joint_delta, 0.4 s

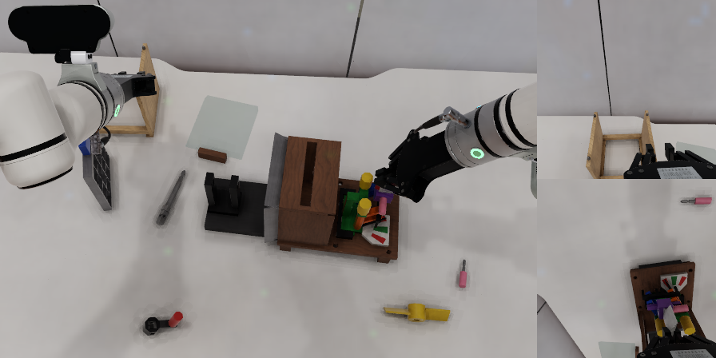R joints 59 84 -134 -56 -78 -55 -55, 433 -84 128, 12 49 -86, -98 19 -3, 6. L joints -47 -78 142 75 -27 -39 -73, 560 254 151, 71 0 -70, 3 -100 3, 20. Camera 94 51 776, 46 2 -89, 4 -100 0

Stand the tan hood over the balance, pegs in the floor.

R500500500500500500500494 L485471498436482522536501
